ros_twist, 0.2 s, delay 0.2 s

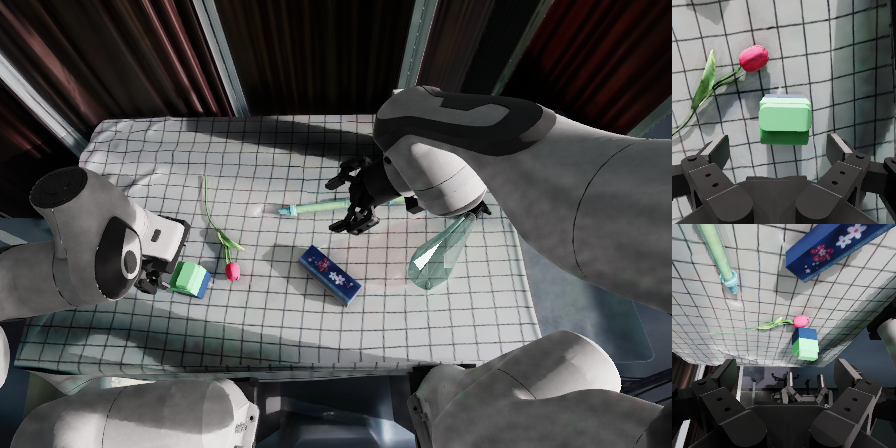R 361 -21 227, -3 75 -67, -100 -3 1, 85. L 290 315 146, 1 -2 -100, -97 25 -1, 85. Camera 37 -19 868, 41 -1 -91, -5 -100 -1

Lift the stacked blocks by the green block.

right_twist: {linear: {x: -0.001, y: -0.001, z: -0.002}, angular: {x: 0.00, y: 0.00, z: 0.00}}
right_gripper: {position: 0.085}
left_twist: {linear: {x: 0.000, y: 0.000, z: 0.000}, angular: {x: -0.01, y: -0.02, z: 0.01}}
left_gripper: {position: 0.085}
